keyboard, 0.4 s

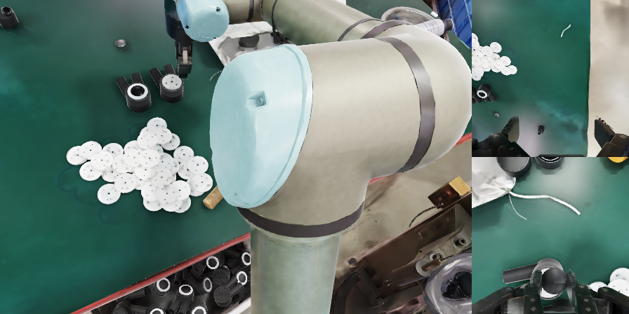R -34 674 621, -1 100 1, 14 1 -99, 32. L -385 334 187, -14 86 49, -95 1 -30, 87. Camera 781, 12 86 50, 99 -14 0

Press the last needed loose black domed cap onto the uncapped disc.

R> a12 f24 w3 x10
